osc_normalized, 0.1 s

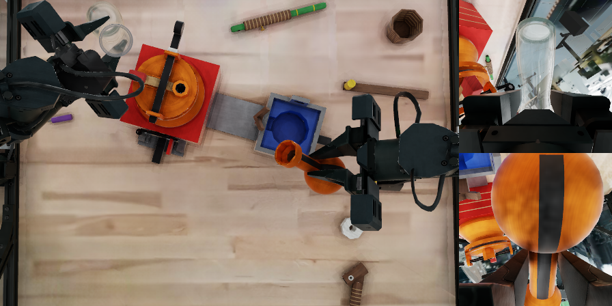R 4 -120 205, -6 85 -53, -95 11 29, 23. L 200 185 215, 73 -54 -42, 66 43 61, 39. Camera -4 4 865, 4 1 -100, -1 -100 -1

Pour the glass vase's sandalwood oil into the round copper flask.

[0.070, 0.021, -0.030, -0.039, -0.066, -0.031, 1.00, 0.084, 0.082, -0.085, -0.154, 0.132, 0.142, 0.99]
